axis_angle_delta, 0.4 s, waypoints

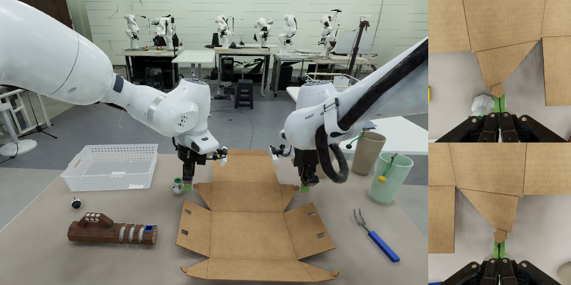R 523 -290 50, 0 -8 -100, 100 2 -1, 0. L 513 88 50, 0 9 -100, -100 -2 0, 0. Camera -99 -21 540, 88 4 -47, 5 -100 1

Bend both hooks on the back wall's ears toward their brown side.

right position: 0.1 1.0 -1.0; rotation: -0.71 0.35 0.61 0.4
left position: 0.2 -1.1 -0.8; rotation: 0.44 0.78 -0.43 0.4; gripper: 0.0
